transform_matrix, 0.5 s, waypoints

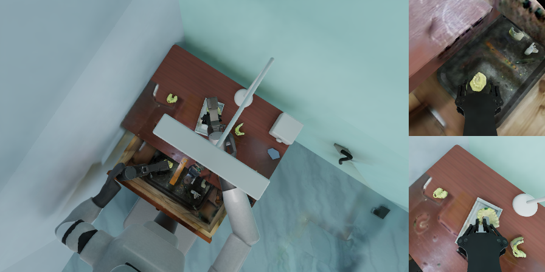R 606 109 70, 43 38 -82, 67 -74 0, 12. L 278 171 -125, 40 -41 -82, -72 -69 0, 62. Camera 450 41 1199, 5 3 -100, 54 -84 0
right matrix: 0.608 0.668 0.429 0.606 0.548 -0.744 0.382 0.109 0.575 0.003 -0.818 0.070; gripper: 0.012
left matrix: 0.567 -0.720 0.399 0.278 -0.589 -0.694 -0.414 0.171 0.575 0.000 -0.818 -0.125; gripper: 0.062

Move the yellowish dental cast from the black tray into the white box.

right matrix: 0.587 0.693 0.418 0.613 0.562 -0.721 0.405 0.123 0.583 -0.003 -0.813 0.068; gripper: 0.000
left matrix: 0.568 -0.719 0.401 0.278 -0.588 -0.695 -0.414 0.171 0.577 -0.001 -0.817 -0.130
